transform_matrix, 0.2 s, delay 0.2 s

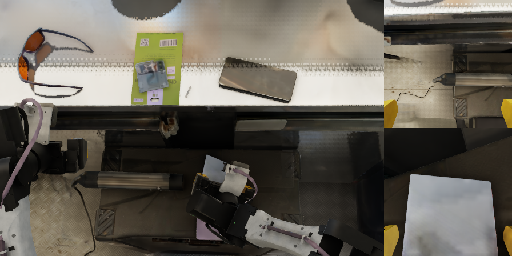R 253 12 38, 67 10 -74, -18 -94 -29, 94. L 266 355 311, 47 2 -88, 0 -100 -2, 94. Camera 32 11 1111, 33 7 -94, 2 -100 -7
right matrix: 0.720 -0.178 0.671 0.253 -0.325 -0.940 0.099 0.012 0.613 -0.290 -0.735 0.038; gripper: 0.094
left matrix: 0.883 -0.002 0.470 0.266 -0.012 -1.000 0.019 0.355 0.470 -0.022 -0.882 0.311; gripper: 0.094

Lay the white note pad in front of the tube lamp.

right matrix: 0.730 -0.176 0.660 0.252 -0.311 -0.946 0.092 0.010 0.608 -0.272 -0.746 0.034
left matrix: 0.882 -0.002 0.470 0.266 -0.012 -1.000 0.019 0.355 0.470 -0.022 -0.882 0.312
